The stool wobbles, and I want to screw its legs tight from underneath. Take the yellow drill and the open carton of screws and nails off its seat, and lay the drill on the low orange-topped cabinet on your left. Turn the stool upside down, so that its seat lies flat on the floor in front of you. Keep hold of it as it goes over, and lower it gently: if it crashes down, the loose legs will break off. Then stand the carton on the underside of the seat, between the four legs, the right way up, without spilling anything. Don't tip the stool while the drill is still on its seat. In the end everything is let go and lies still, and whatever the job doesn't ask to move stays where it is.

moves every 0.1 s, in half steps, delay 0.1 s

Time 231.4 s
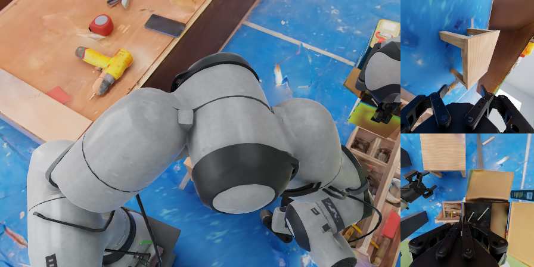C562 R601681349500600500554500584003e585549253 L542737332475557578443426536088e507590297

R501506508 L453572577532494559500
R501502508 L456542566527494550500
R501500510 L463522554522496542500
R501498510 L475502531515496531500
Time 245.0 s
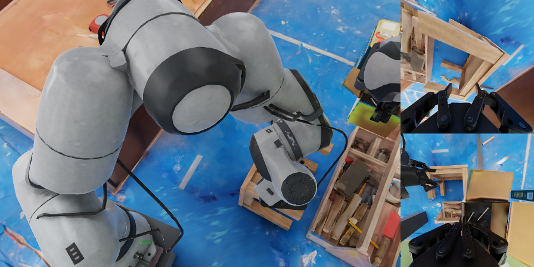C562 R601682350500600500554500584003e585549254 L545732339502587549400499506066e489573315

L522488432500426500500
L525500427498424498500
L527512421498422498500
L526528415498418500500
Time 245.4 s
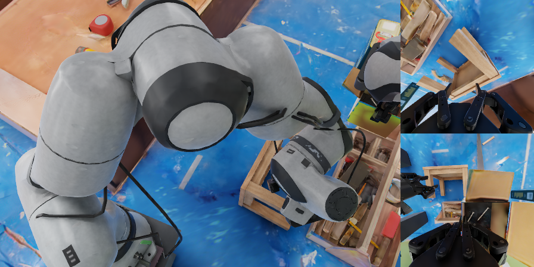C562 R601682350500600500554500584003e585549254 L548729329485588546405500469066e492574311

L528538411496418500500
L529546407496416500500
L531550405496416500500
L528544417496428502500
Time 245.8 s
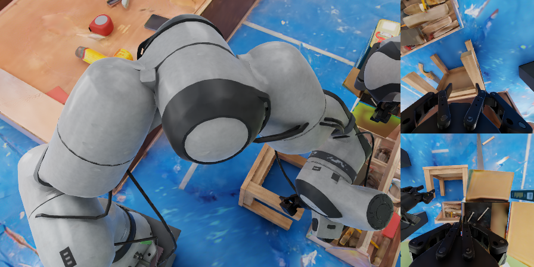C562 R601682350500600500554500584003e585549254 L552733316470589535425501434066e498580309

L525538429498440502500
L518526452498460504500
L511516471498476504500
L506508481498488504500
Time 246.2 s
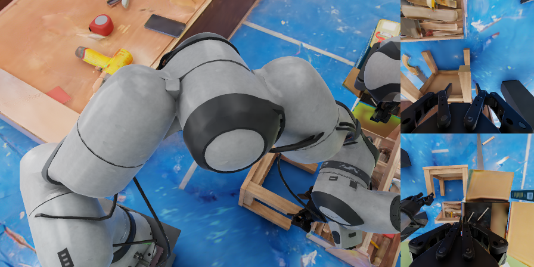C562 R601682350500600500554500584003e585549254 L555737308463589525446500416066e502587309

L503502486498492504500
L501500486498494504500
L501500486498494504500
L503500488
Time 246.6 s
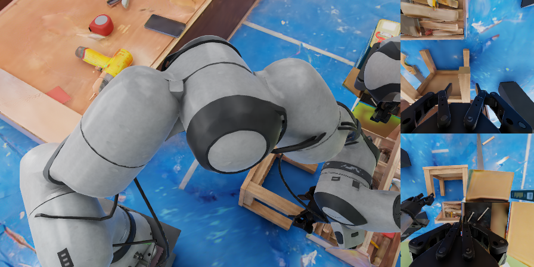C562 R601682350500600500554500584003e585549254 L555738307461589523449500414066e503588309

L503502492
L502502496
hold
L498502504
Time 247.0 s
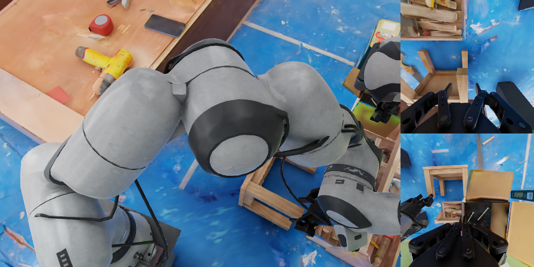C562 R601682350500600500554500584003e585549254 L555738305460589522450499413066e504589308

L499500506
L499500506
L498500504
hold
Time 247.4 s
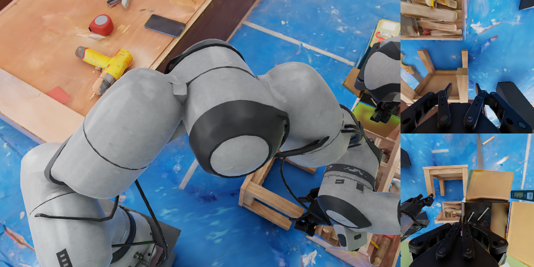C562 R601682350500600500554500584003e585549254 L555738306459589522450499413066e504589308

hold
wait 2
L500524502
L500550504
L501568506
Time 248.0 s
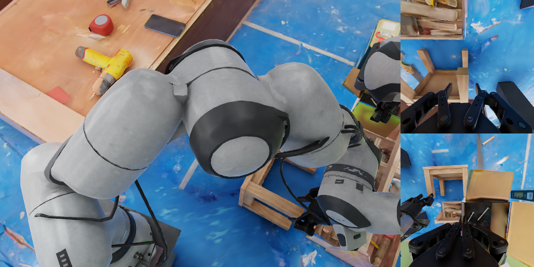C562 R601682350500600500554500584003e585549254 L554739306459588523450499413066e505590308

L504578504
L510568503
L514552503
L516532504501502494500
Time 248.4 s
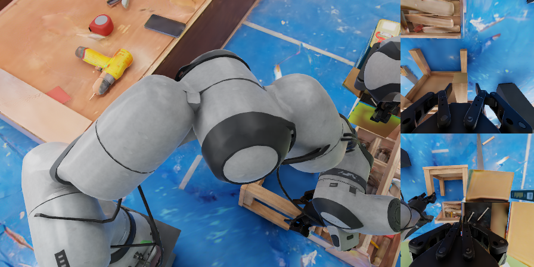C562 R601682350500600500554500584003e585549254 L553747306457588521451497413066e507595308

L519518506501502492500
L519510506501504492460
L517508506501504494460
L513508505501504494460
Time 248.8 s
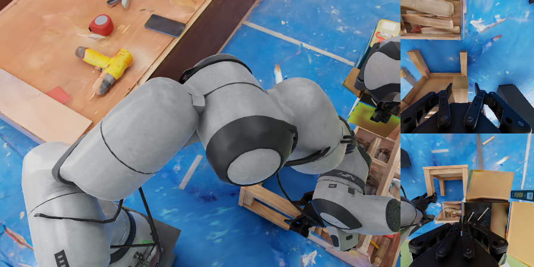C562 R601682350500600500554500584003e585549254 L554749306457588521451497413052e508597308

L513508505501504494460
L508510501501502494460
L504510496500500496464
L504510496500500496464
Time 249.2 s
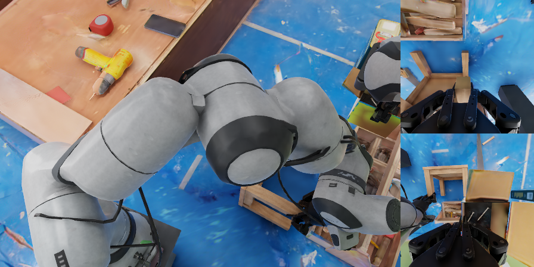C562 R601682350500600500554500584003e585549254 L555749307458588522450498413036e508597308

L504510496500500496464
L504510496
L504510496
L504510496
L504510496
L494496503
L483484508
L460466522
L437448534
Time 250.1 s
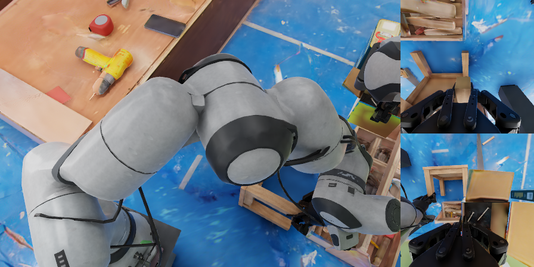C562 R601682350500600500554500584003e585549254 L555749307459589522450498413036e507596308

L414434546
L397424556
L401428556504498504490
L393432560505498506490
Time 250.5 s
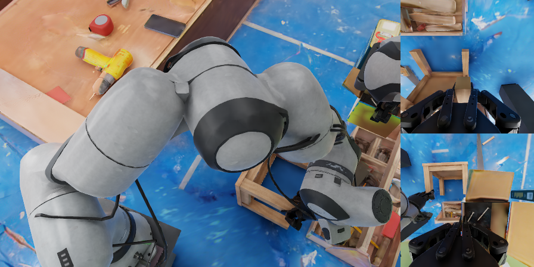C562 R601682350500600500554500584003e585549254 L548744311462590521450499414036e502588311

L389436561505498506490
L395444558505500506490
L387450561505500506490
L383456563503500506490
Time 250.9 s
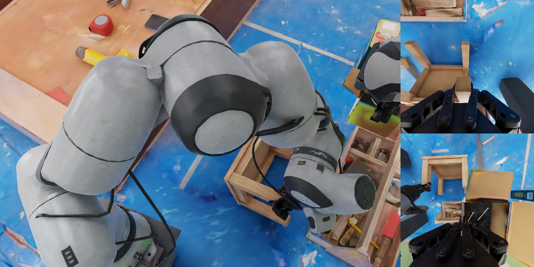C562 R601682350500600500554500584003e585549254 L539739316462590521450499413036e497581313

L389462561503500506490
L383470561503500506490
L381476563503500506490
L391482557
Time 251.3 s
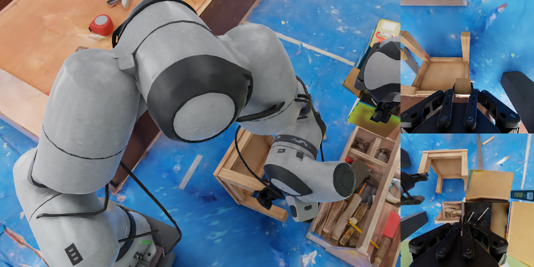C562 R601682350500600500554500584003e585549254 L528734323461589523450500413036e490574314

L391492557
L393498554
L404502547
L406510545
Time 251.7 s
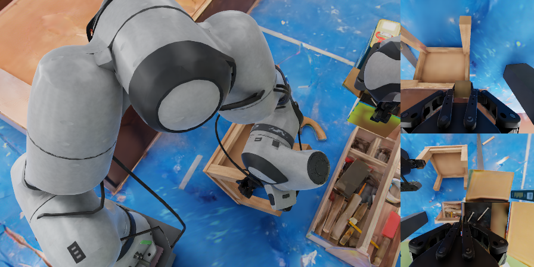C562 R601682350500600500554500584003e585549254 L514733331459588524450501413036e485570315

L410516543
L427516533
L431520531
L432524529
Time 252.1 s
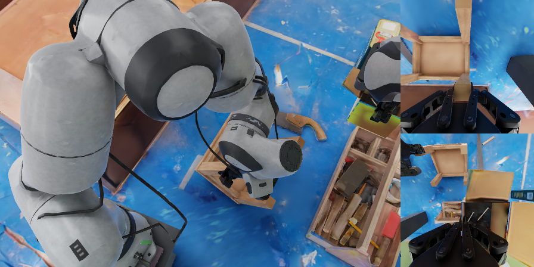C562 R601682350500600500554500584003e585549254 L501735339458587524450500414036e482569318

L450520519
L446526521
L442530524
L438536526
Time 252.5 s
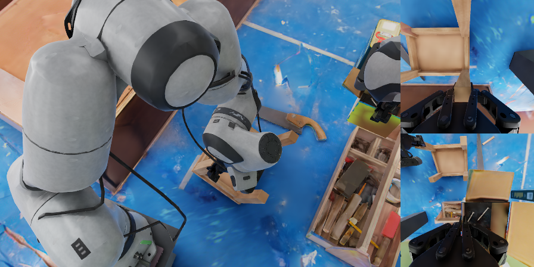C562 R601682350500600500554500584003e585549254 L491738344459588524449499414036e480570322

L438540526
L444540523
L450538523
L458534520
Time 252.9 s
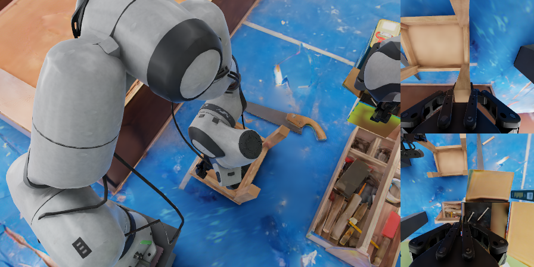C562 R601682350500600500554500584003e585549254 L482745348459588523450499414036e481574327

L463530518
L469528515
L473528515
L475526512
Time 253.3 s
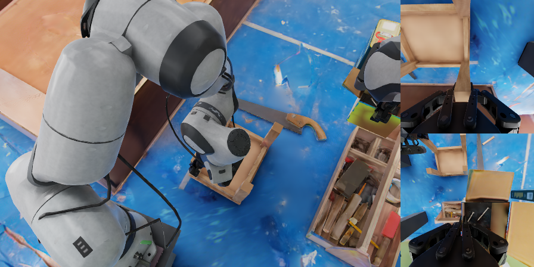C562 R601682350500600500554500584003e585549254 L476750352459588523450499413036e481579331

L477524512
L487514509
L489510509
L491508509
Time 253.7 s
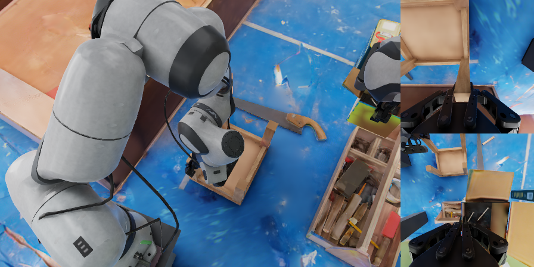C562 R601682350500600500554500584003e585549254 L472754353459588523450499413036e483583333

L493504511
L493504511
L493504511
L493504511
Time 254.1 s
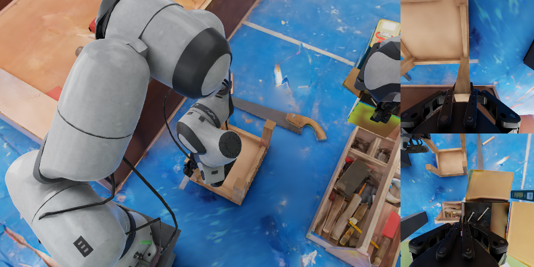C562 R601682350500600500554500584003e585549254 L470757354458588523450498414036e483586334

L495504511
L495502511
L495502511
L495502511
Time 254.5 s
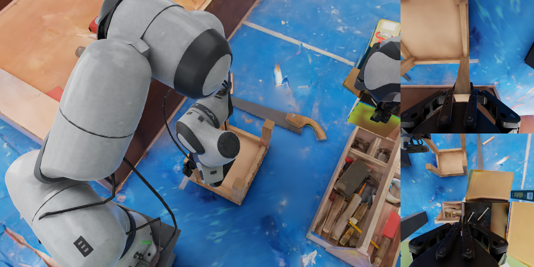C562 R601682350500600500554500584003e585549254 L470757354459588523449499414036e483586335

L495502511
L495502511
L495502511
L495502511
L495502511
L495502511
L495502511
L495502511
L495502511
L495502511
L495502511
L495502511502498500526
L495502511502498500526
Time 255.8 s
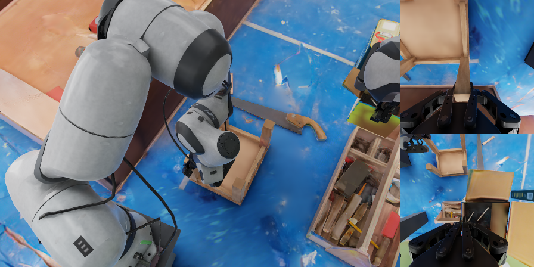C562 R601682350500600500554500584003e585549254 L470757354459588523449499414036e483587335

L495502511502498500526
L495502509502496500517
L494500505500496500508
L496500500
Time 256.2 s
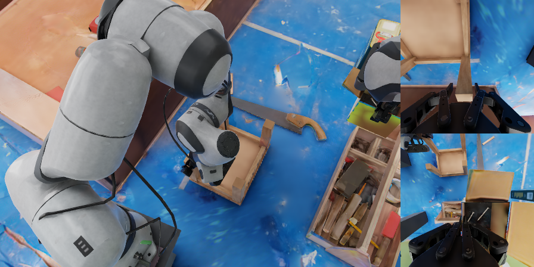C562 R601682350500600500554500584003e585549254 L470758355459588523449499414062e483587335

hold
hold
hold
L502500496
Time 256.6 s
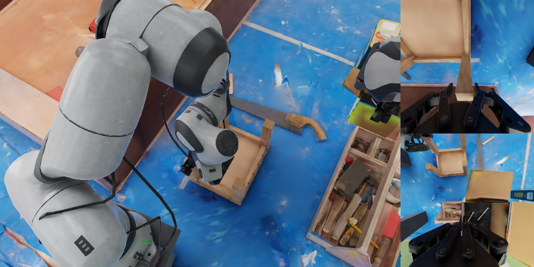C562 R601682350500600500554500584003e585549254 L469758356459588523450499413062e482586336

L502500496
L502500496
L502476496
L502454496
R478506502 L500410500
R454512504 L496368502
R410524506500498500497 L478340524500496500500
R372534508 L458324542500492500500
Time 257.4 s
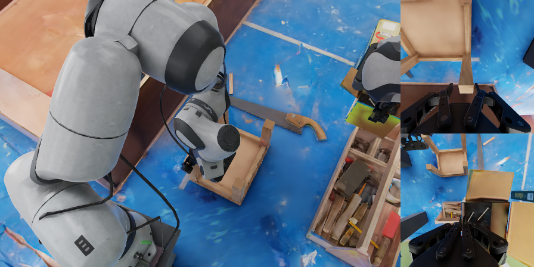C562 R598682350500600499554501584003e584550255 L471748357459589522451499413062e477578332

R348542508500496500497 L430330567500486500506
R340546507 L411342581500480500506
R344548507 L400356588498478502508
R350548506504498498497 L400366588498478502500
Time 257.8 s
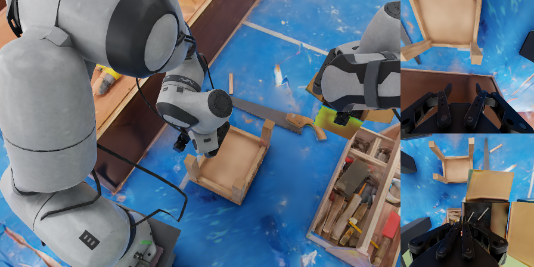C562 R577687351500600498552502586003e581551258 L464729368459589519458501409068e464563326

R354548508 L406372585498478500506
R354546512 L411376583496478500500
R351544516504500500497 L416378584496478500506
R349544518 L418380590496478500500
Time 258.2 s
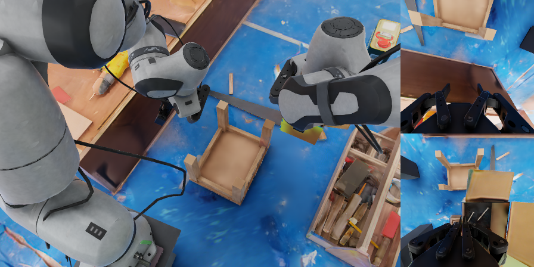C562 R554693351501600498550501587003e576554263 L451712384458590514471501404075e451555319

R347546518502498502497 L420382594496480500508
R347548518 L420384594496480500500
R347548520 L422388594496478500506
R345550521502500500497 L422388594494478501500
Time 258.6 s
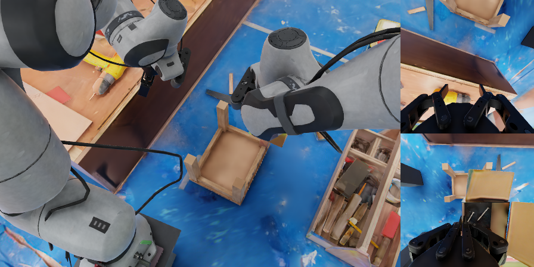C562 R532699352501600498548501588003e570559270 L439696400458590509483502401083e445551314

R349562518 L435406578494482501500
R355574518502498500497 L448422565494486501500
R385604515 L469452535494490501500
R415630514 L487478513492496501500
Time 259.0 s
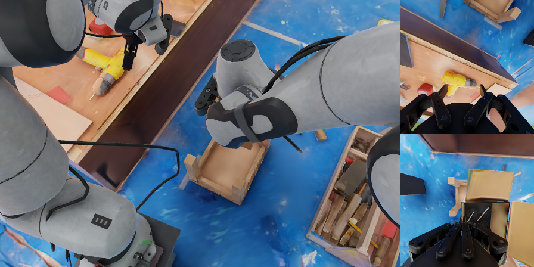C562 R509706353500600499547501588003e561567278 L429682413457590506493503400086e442551314

R453654516 L496494498492498501500
R477668516 L499502492492500501500
R491672515 L499500492492500501500
R493672513 L499498494492500501500
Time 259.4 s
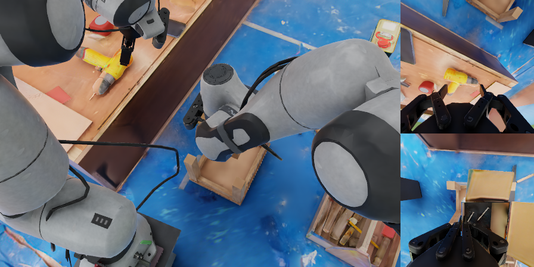C562 R502727353501600498546501589003e554580288 L428680414457590505494502400086e442551314

R491668511 L500496496
R487666509
R485664509
R485666509
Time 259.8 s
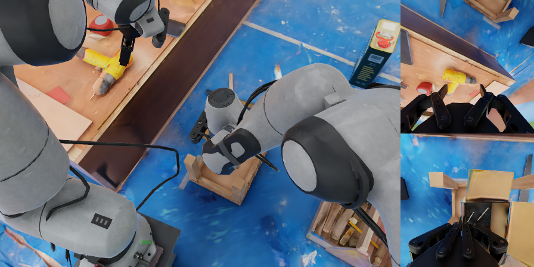C562 R503751353501600498546502589003e550598296 L428680413457590502494499400086e442551315

R485648509
R487630509
R487594511
R487566511
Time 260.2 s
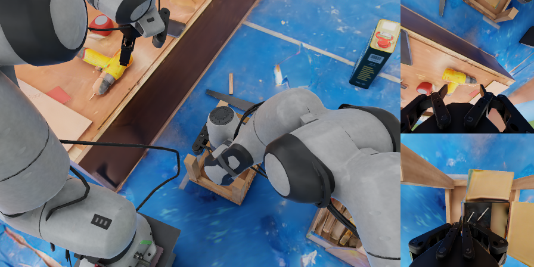C562 R503772353501600497547502588003e547615299 L428680413457590502494499400086e443551315

R489540509
R491526507
R492518503
R496516500
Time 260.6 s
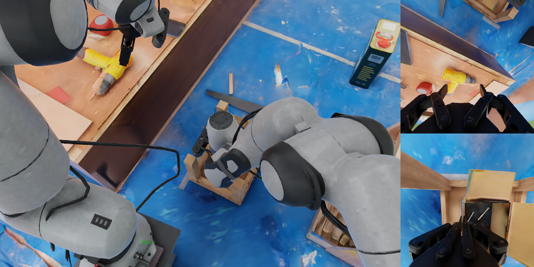C562 R502778355501600498547501588003e546622299 L428680413457590502494499400086e442551315

R498516496
R500516496
R499514494502502500533
R499514494502502500533
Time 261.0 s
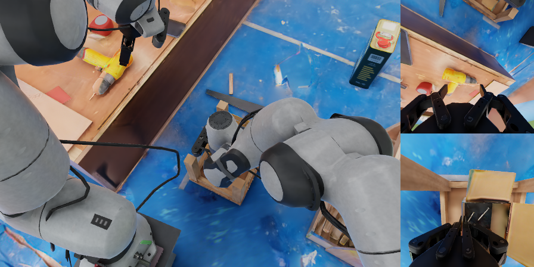C562 R501778355501600499547501588005e546623299 L428680413457590502494499400086e442551315

R500514496502502500531
R501512494500500500522
R501508494500500500513
R501502494498500500505
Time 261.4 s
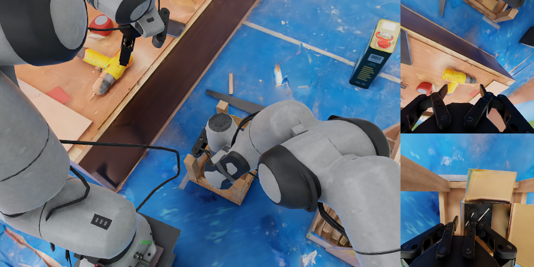C562 R501779355501600500547500588034e545624299 L428680413457590502494499400086e442551315

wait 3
R500496498
R502496498
R502498498
R502498496
R502470496
R502444496
R502392496
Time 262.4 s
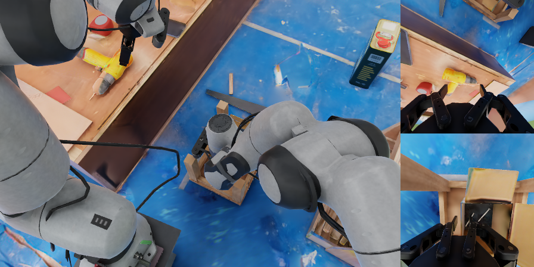C562 R501779355500600500547500588036e545623299 L428680413457590502494499400086e442551315

R503346490
R508314483
R514296475494502499500
R523294464494502497500
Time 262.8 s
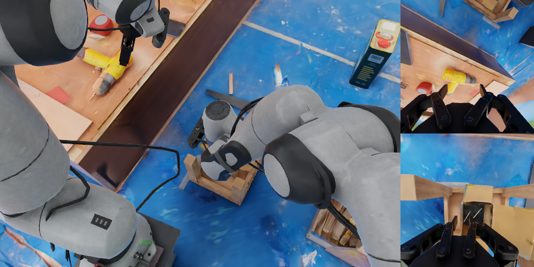C562 R499762359499600502547498588036e547610298 L428680413457590502494499400086e442551315

R528298457494502497500
R550312435494502497500
R568326417494502499500
R578360410492502499500
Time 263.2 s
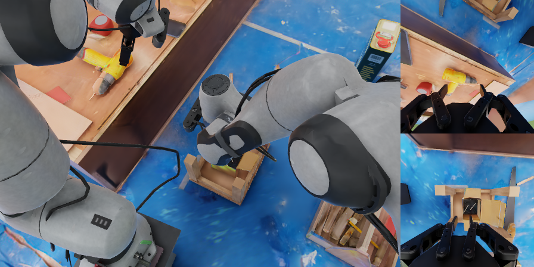C562 R501734359500600503547497588036e552587291 L428680413457590502494499400086e442551315

R578390410492502501500
R557430426492500501500
R535462444494498501500
R516482460494496501500
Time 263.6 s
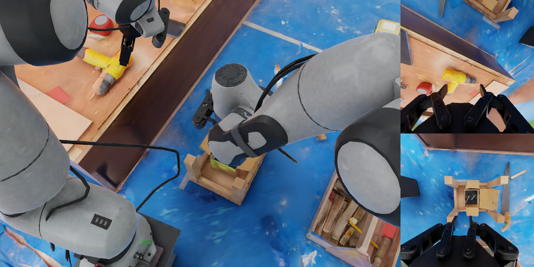C562 R510718351501600502549498587036e559572283 L428680413457590502494499400086e442551315

R503490472494496503500
R500492478494496503500
R500492484
R503490488
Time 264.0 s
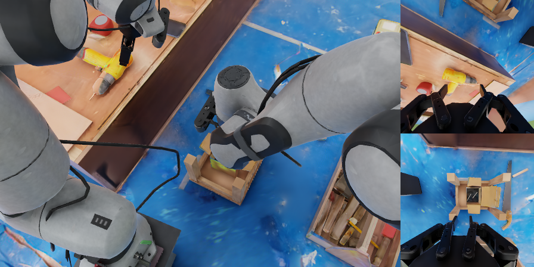C562 R511718348501600501548499588036e560570282 L428680413457590502494499400086e442551315

R503492492
R503492494
R502496496
hold
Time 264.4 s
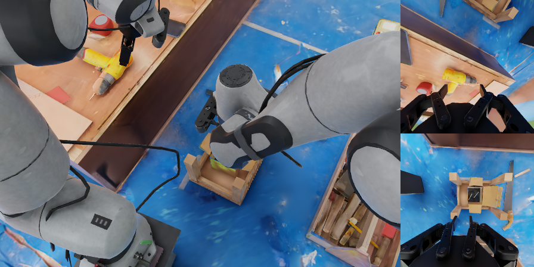C562 R511716347501600499547500588036e560569281 L428680413457590502494499400086e442551315

hold
hold
hold
hold
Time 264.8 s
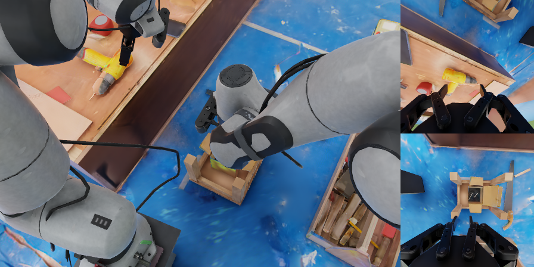C562 R511716346501600499547500588036e560569280 L428680413457590502494499400086e442551315

hold
hold
hold
hold
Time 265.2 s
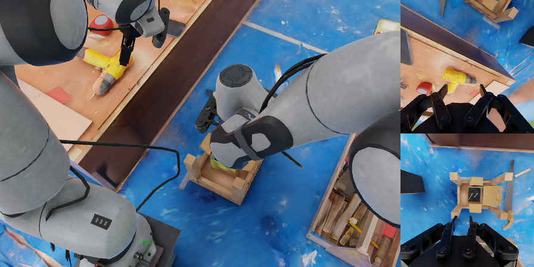C562 R511716346501600499547500588036e560569280 L428680413457590502494499400086e442551315

hold
hold
hold
hold
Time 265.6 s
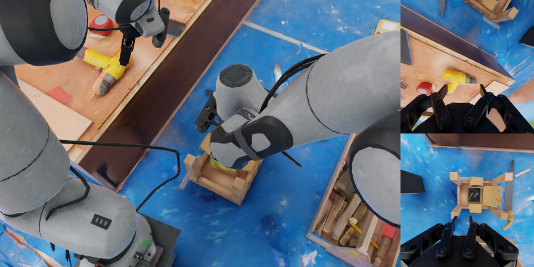C562 R511716346501600499547500588036e560569280 L428680413457590502494499400086e442551315

hold
hold
hold
